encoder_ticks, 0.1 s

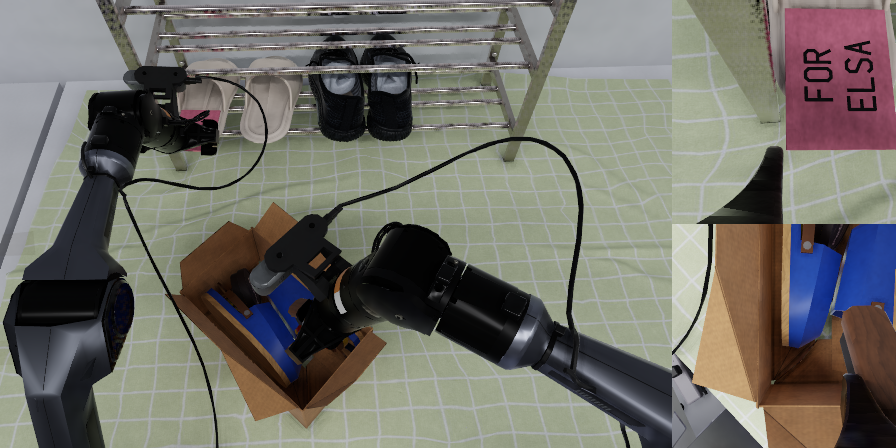R joints 58 101 -98 -2 68 12, 238 61 224, 23 30 -93, 74 -68 -4, 25. L joints -2 129 -122 -3 53 4, 585 282 140, 54 -5 -84, -8 -100 1, 85. Camera 6 50 777, 54 -2 -84, -3 -100 0
2706,3197,929,2021,2825,2183,25,2022,3516,657,2013,2655,2098,85

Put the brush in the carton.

2702,3251,939,2021,2835,2197,0,2022,3516,657,2013,2655,2098,86
